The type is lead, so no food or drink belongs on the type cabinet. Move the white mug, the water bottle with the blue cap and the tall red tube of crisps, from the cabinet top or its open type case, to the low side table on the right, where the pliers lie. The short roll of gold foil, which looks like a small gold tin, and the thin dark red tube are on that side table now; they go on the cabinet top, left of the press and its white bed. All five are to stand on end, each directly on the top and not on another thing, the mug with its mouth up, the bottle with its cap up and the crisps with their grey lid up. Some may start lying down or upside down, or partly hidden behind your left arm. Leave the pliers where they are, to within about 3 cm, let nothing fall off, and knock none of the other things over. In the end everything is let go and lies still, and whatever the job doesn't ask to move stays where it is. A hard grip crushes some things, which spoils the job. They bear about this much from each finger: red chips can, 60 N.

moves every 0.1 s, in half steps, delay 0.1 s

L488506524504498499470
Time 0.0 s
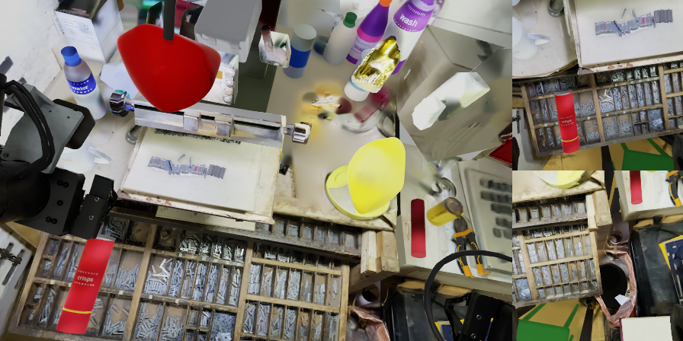C559 R591608266512588545597500475098 L457607301512587548597500475098

L475510547510498498470
L463518567512498498486
L461524569511500496500
L461522571513500496500
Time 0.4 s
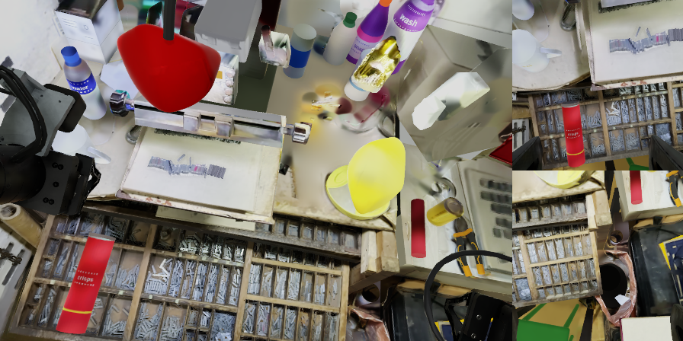C559 R591608266512588545597500475098 L452608310511583554598501478069

L477516544508502497500
L477516544507504495500
L471514556513504494500
L461520569515502493500
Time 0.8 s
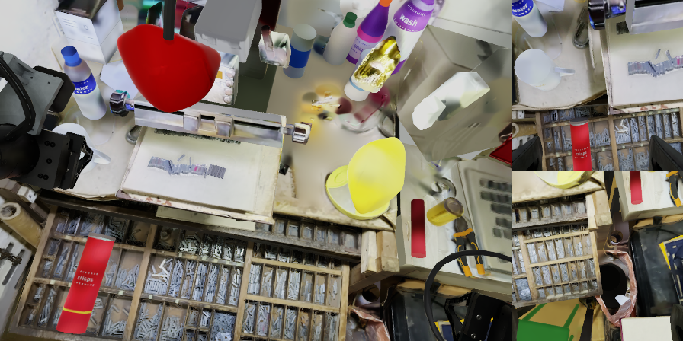C559 R591608266512588545597500475098 L447610320511579560598502480069

L477520544507502495500
L477520544507504495500
L471514556513502496500
L461520568515502495500
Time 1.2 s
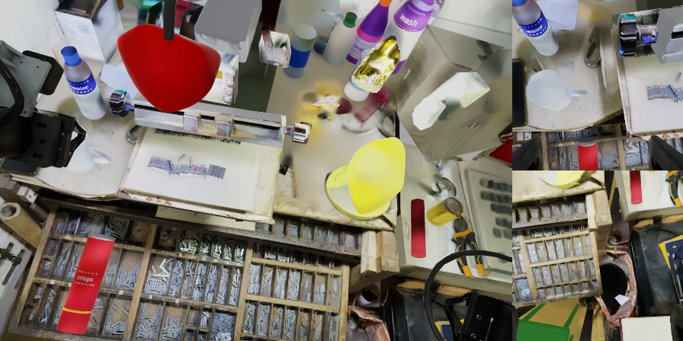C559 R591608266512588545597500475098 L441613329512574566598502481069

L475524543507502495500
L475524543507502495500
L471518554513502494500
L458522566515502493500
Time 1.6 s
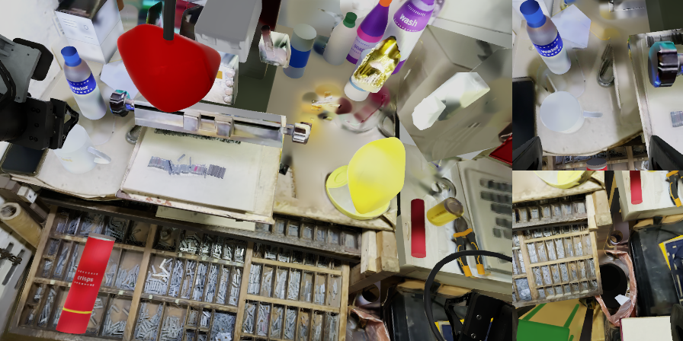C559 R591608266512588545597500475098 L435616339512569571598502482069

L473526543507502495500
L475524543507504495500
L471518554513504496500
L459522568517502493500
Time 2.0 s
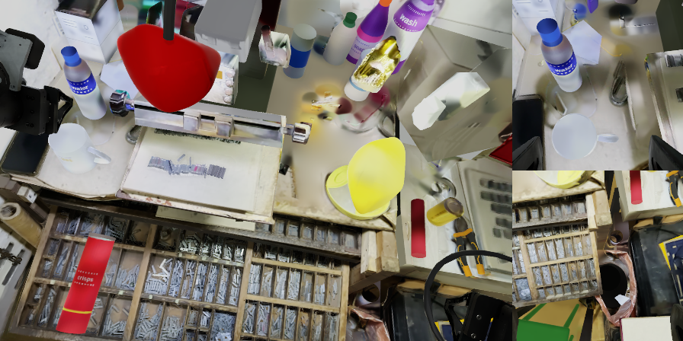C559 R591608266512588545597500475098 L430619348512564576598502483069

L471518545509502494500
L475516547511502494500
L472504560517502495500
L461510571519500495500
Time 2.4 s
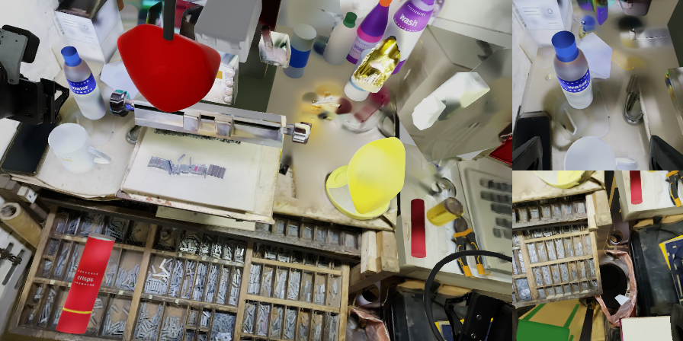C559 R591608266512588545597500475098 L424624357513559580598502483069

L472508549511500494500
L478500548511500494500
L483486554515500495500
L481486558516500497500
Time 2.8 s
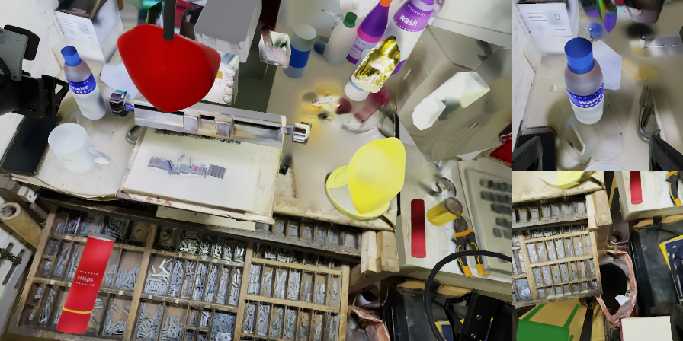C559 R591608266512588545597500475098 L420630366514555582599501483069

L484498547511500496500
L488492537510500496500
L493486532510500496500
L497482529510500496500
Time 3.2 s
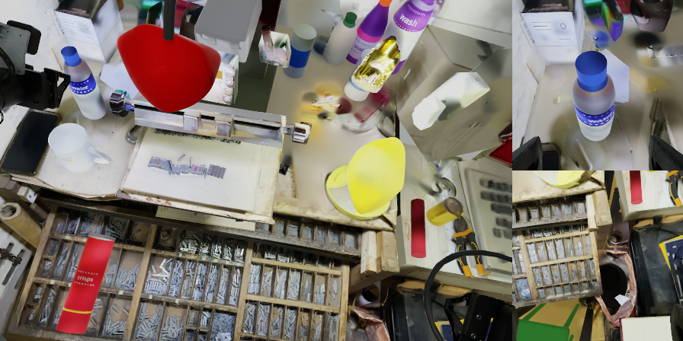C559 R591608266512588545597500475098 L418633372514553584599501484069

L499484529510502498500
L503488528508502499500
L503488528506502499500
L503486528506502499500
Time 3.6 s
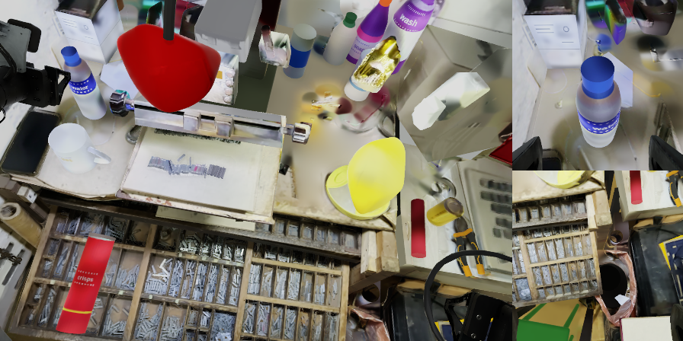C559 R591608266512588545597500475098 L417634374513552584599501484069

L505484528508502499500
L506484523506502497500
L507482519506502497500
L509480517506502499500
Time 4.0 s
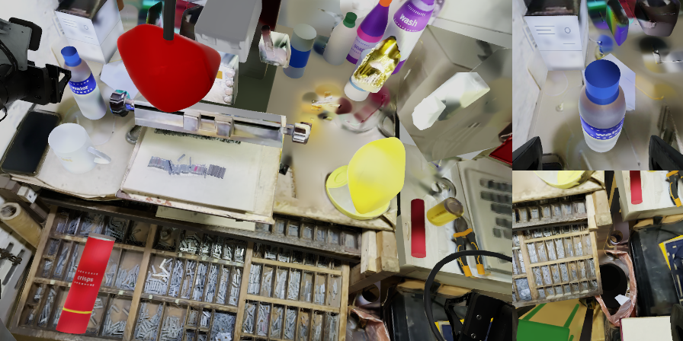C559 R591608266512588545597500475098 L417635377513552585599501484069

L508480513506502499500
L508480513506502499500
L508482513506502499500
L508484511
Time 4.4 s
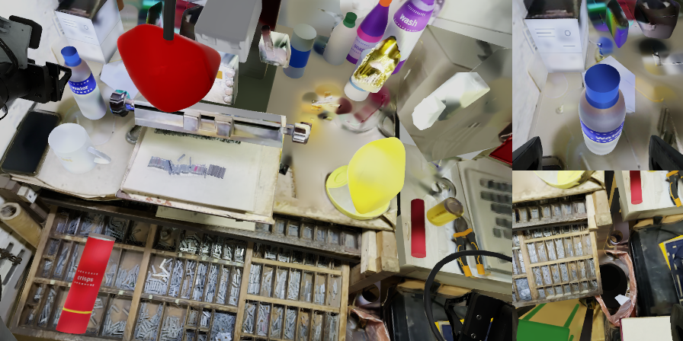C559 R591608266512588545597500475098 L417634377513551585599501484069

L505492507
L503496504
hold
hold
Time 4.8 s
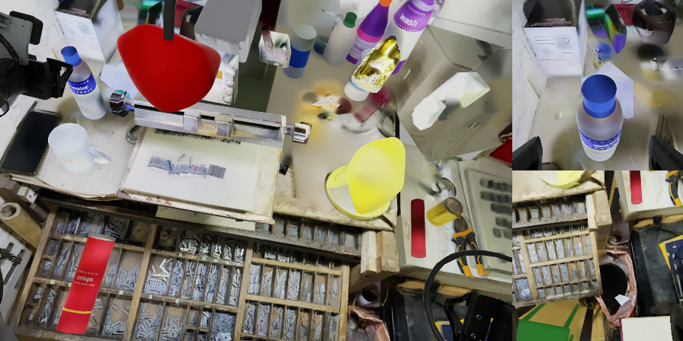C559 R591608266512588545597500475098 L418632378514550586599501484069

hold
L507510527
L513520555
L514522546
L512532547
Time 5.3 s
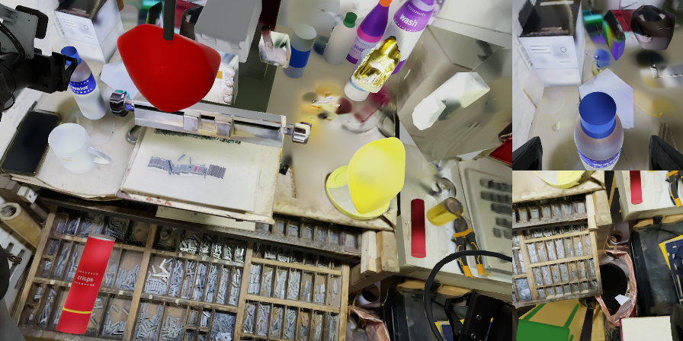C559 R591608266512588545597500475098 L420633384516548586598500482069

L503528556498494500500
L498522547498494500500
L498524527494494501500
L493516509494494501500
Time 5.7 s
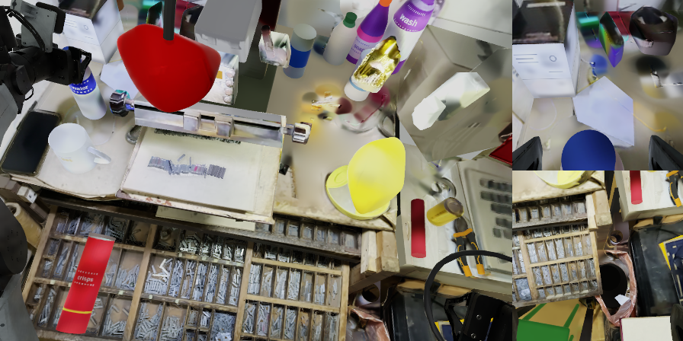C559 R591608266512588545597500475098 L422638392517548586598499481069

L490502504498494502500
L492502501
L492504499
L492504499498496502460
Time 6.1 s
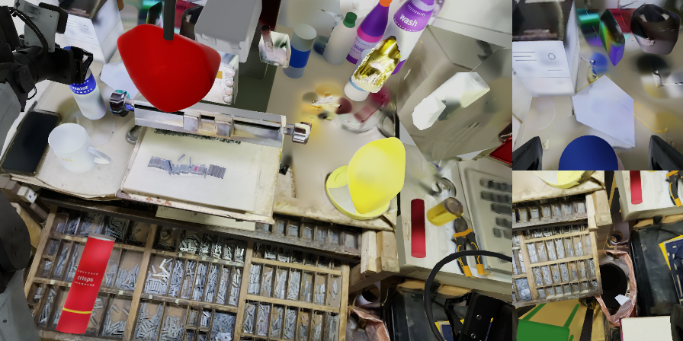C559 R591608266512588545597500475098 L422638393517549586598499482069

L492504499498496502460
L494504499498496502460
L494504499498496502470
L496504499498496502471
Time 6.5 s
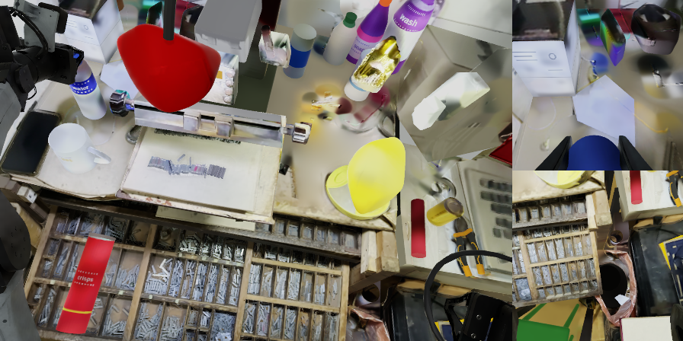C559 R591608266512588545597500475098 L422638393516549586598499482029

L496504499498498502471
L498504498498498500471
R495506505502494502500 L498478488
R491510508505488503500 L501452480
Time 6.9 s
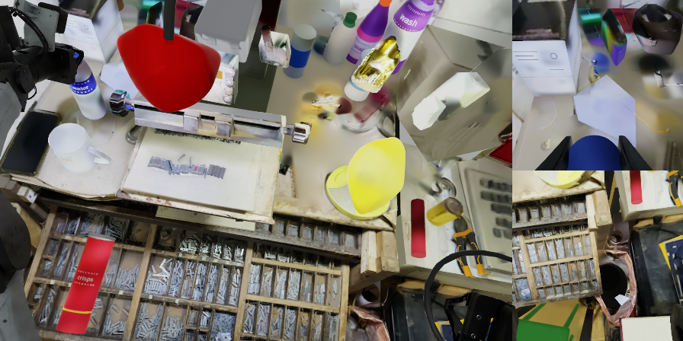C559 R590608266511588545597500475098 L422638393515549586598499483029

R486514513507482503500 L507426470500502502490
R480510514511476502500 L514398465507506503490
R478508512512474502500 L520372462513510504490
R481498505512480502500 L518370473519510505490
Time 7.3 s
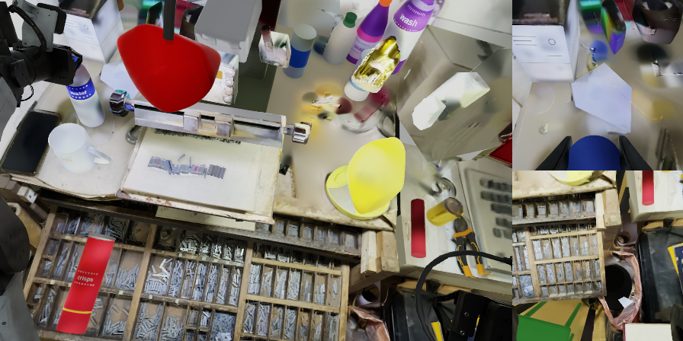C559 R589612268506588546598503482098 L422638390515556582599497484029

R481496505512480502500 L523348470525512504490
R487492504510484500500 L522362474525512504490
R485496507512482500500 L529354467525516502490
R483500509512480502500 L532348462523518502490
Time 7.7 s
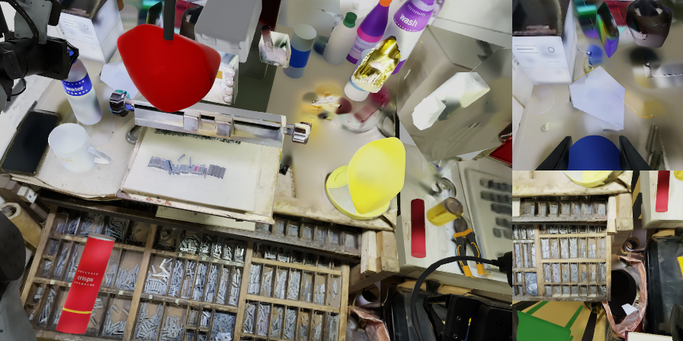C559 R587614269500587549599506490098 L424630387516555582598498482029

R485500505510482500500 L529364467523516502490
R488494502510486500500 L522374474525514504490
R487494506512484500500 L526372461523514502490
R483498509514480502500 L531366444519518503490
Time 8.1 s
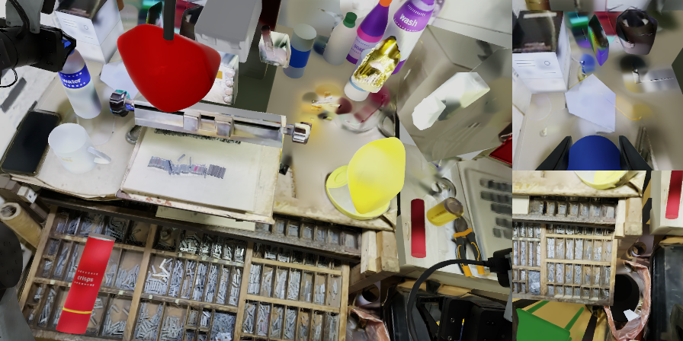C559 R586616270495586551600507496098 L426622384519554582598498478029

R479502510514476502500 L533350432521520503490
R483498505512482500500 L527356447527518504490
R486492502512486500500 L524374461527514504490
R487492504512486500500 L521394446519516503490
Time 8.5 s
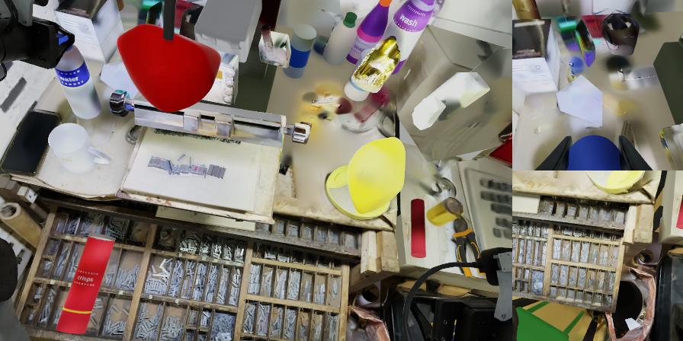C559 R584618271490584553599509504098 L430613378524553581596498473029

R483498507514480502500 L522402425513518504490
R479504510514478502500 L523390407515520504490
R483498505514480502500 L518388424519516505490
R481496505514480502500 L520406415517518503490
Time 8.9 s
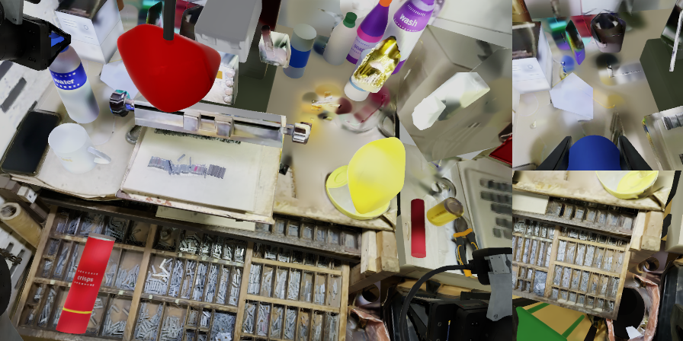C559 R582620273485583554599511512098 L432606370528554580595498468029

R481498507516478501500 L523436409511520502490
R477502510516476501500 L525450396506522501490
R481498507514480502500 L520452417508518501490
R481498507514480502500 L529450418512520500490
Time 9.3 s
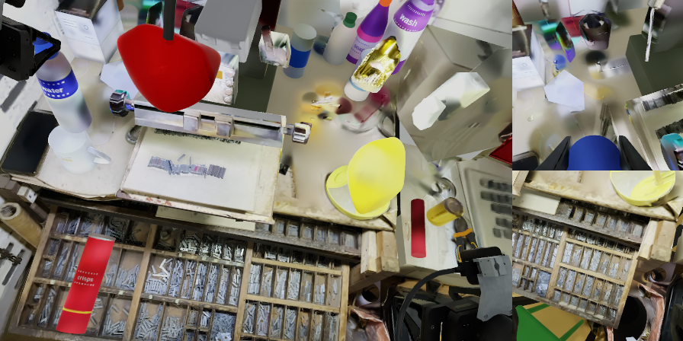C559 R580623274478580556597512521098 L434600359532554578593499463029

R479502510517478503500 L538460410510522498490
R477506510517476503500 L543466397508524497490
R481500507514480502500 L535462419512520498490
R481500507515480504500 L542462422514520498490
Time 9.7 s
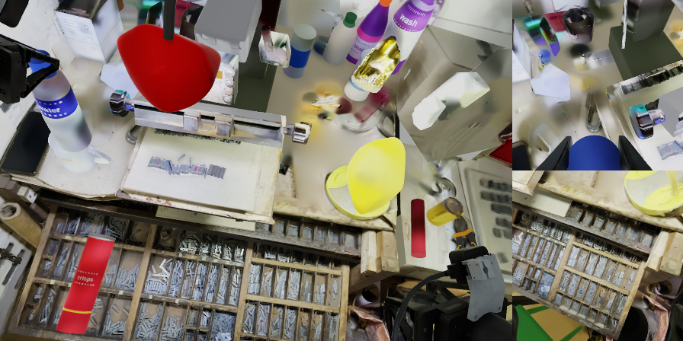C559 R578625275472577557595512530098 L438599348537555575590499456029

R481504509515478504500 L551472416511522494490
R479510510515476504500 L559476407511524492490
R483506509513480504500 L550472425511520494490
R483508509513480504500 L555472428513522492490
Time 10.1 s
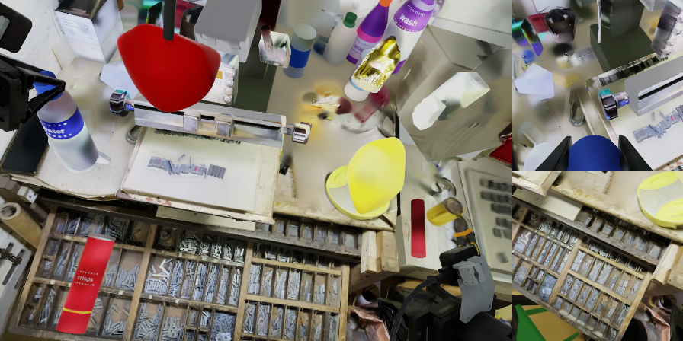C559 R576627276466574558592512538098 L443598337543554573587498450029

R482512511513478506500 L565480426510524490490
R480516512513476506500 L575486418510526488490
R484510511513480506500 L566480432510522490490
R483508509513480504500 L570480431510526490490
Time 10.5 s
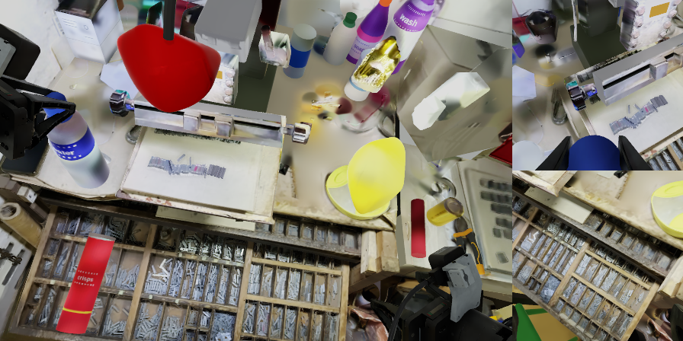C559 R574630277459571558587512547098 L450598328549552570583497444029

R482508511515480506500 L573486429509528490490
R478514512515478506500 L584494421508530488490
R481510509513480506500 L568488436508524488490
R479510508513480506500 L569490438508526488490
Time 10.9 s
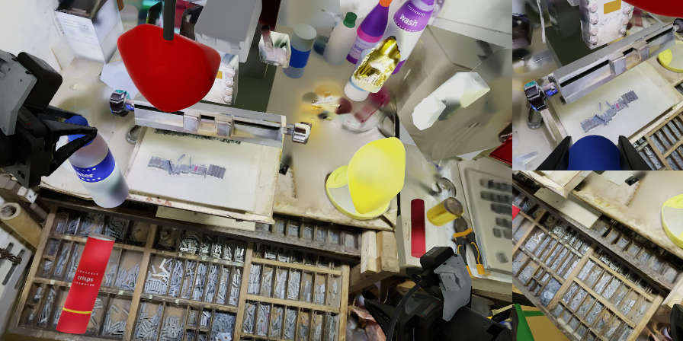C559 R572632279454567557583511554098 L459599320557550565577495437029

R479512510515478506500 L575496439508530488490
R475516510515476508500 L586504433506534487490
R479510508513480506500 L568496444508528488490
R477508508515480506500 L566502448508530488490
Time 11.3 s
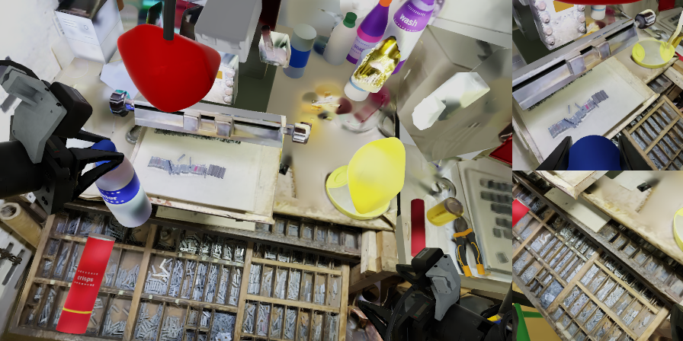C559 R570636280447564556578511561098 L469601313565549558569492428029

R475510510517478505500 L573512451509532490490
R471516511517476507500 L584524447506538489490
R475510508513480506500 L563512455506530489490
R473508507515480506500 L562514459506530489490
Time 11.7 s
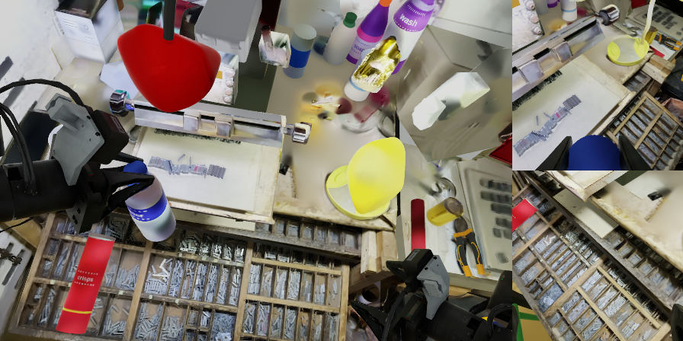C559 R568639281442560555573509568098 L479605308573547549559492420029

R471510509517478507500 L568520460508534488490
R469518509517474507500 L580530456506538489490
R465522510518472509500 L580534458506540489490
R461524511522470508500 L579536462506540489490
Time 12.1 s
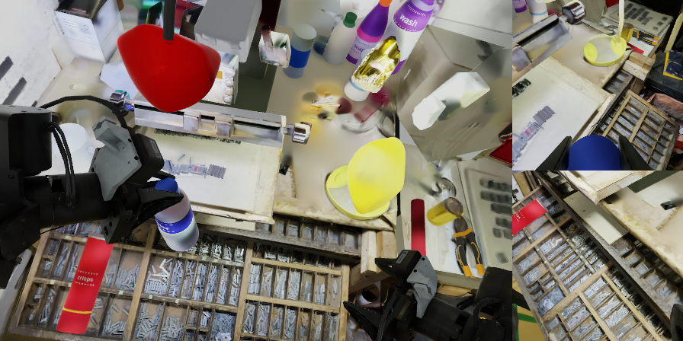C559 R565642282436556552566507574098 L490611305581545539546493412029

R465516508520474509500 L559528468504532489490
R463518508520474509500 L558536470501532492490
R460520513524472510500 L564538469503534491490
R465516510520478509500 L554532471503530491490
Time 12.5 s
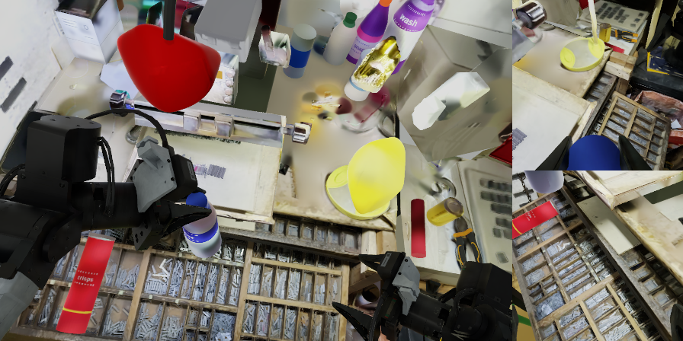C559 R561647284428551548557503582098 L500617303586543528533496406029

R457520509520476509500 L555538466500530490490
R450524515522474510500 L559538468502534489490
R455522510516478511500 L551532465501530492490
R457520507512484510500 L551538465501532492490
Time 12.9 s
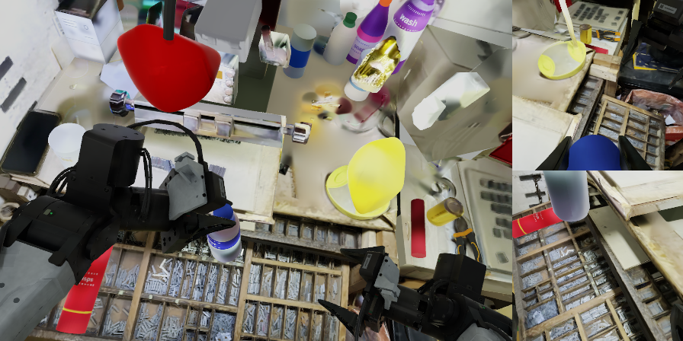C559 R555652286422545543547496588098 L510624302589542517520497402029

R456512514512488508500 L557538466505534491490
R457510509506490509500 L553536467503532491490
R464510504498496511500 L553542465501532492490
R472508503495498509500 L557540466504534489490
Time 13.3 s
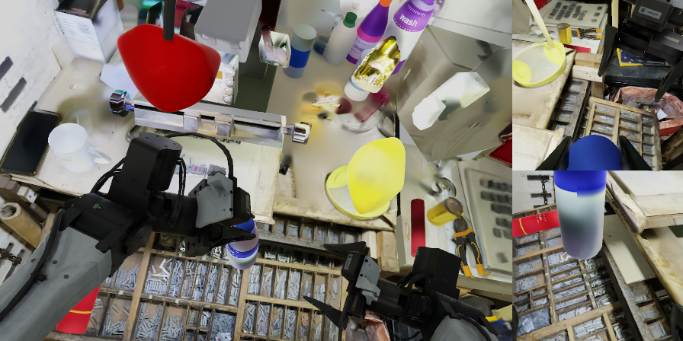C559 R550655289419542541541489591098 L519631300591541506507499400029

R474504502493500509500 L553536465502534489490
R482500499493500509500 L546538462500532490490
R488500498493500507500 L541528467502530488490
R491498497495498507500 L537520467504528487490
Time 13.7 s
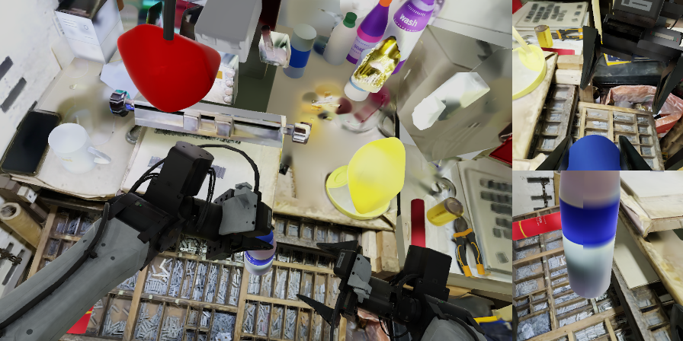C559 R547656290419541541541490591098 L528639299591541495494501400029

R491496497497498507500 L531516468502524489490
R491496497499498506500 L522500474502520489490
R491496497499498506500 L518496477502518488490
R491496497 L517492479504518487490
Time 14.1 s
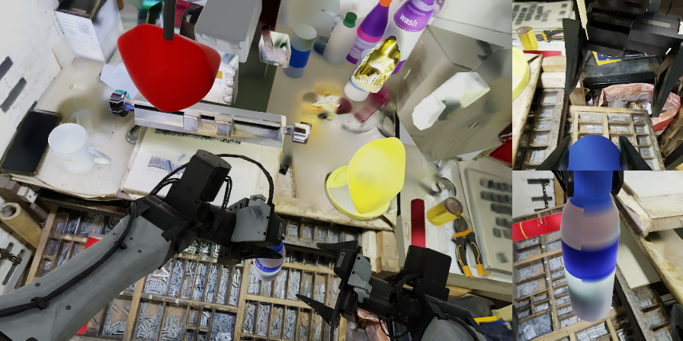C559 R547656290418541541541491591098 L532644297591541489487502401029

R494498499 L519490479504516487490
R496500499 L517488479502516488490
L517488481502516488490
L515490481502516488490
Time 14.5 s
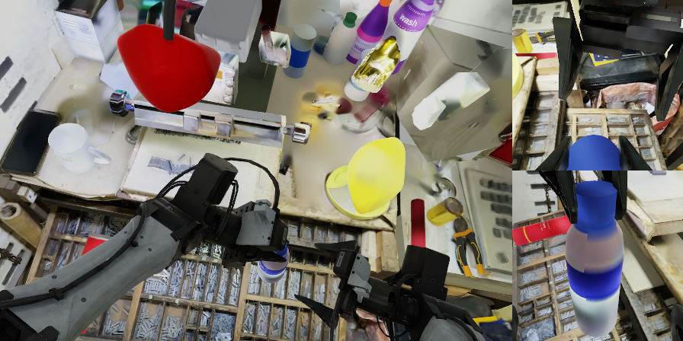C559 R546656289417539540541493591098 L535647296590540486483503401029

L517486483504516487490
L514478485504514487490
L510472486502512488490
L506468489504510485490
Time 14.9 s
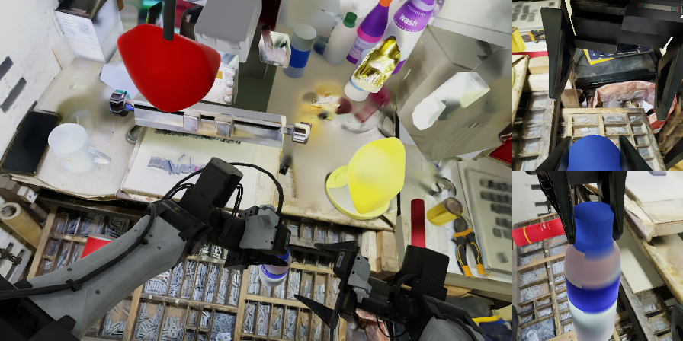C559 R546656289417539540541493591098 L536649295590541483481503402029

L506468489504510485490
L506470487502510488490
L504472485500510488490
L504474487500510490490
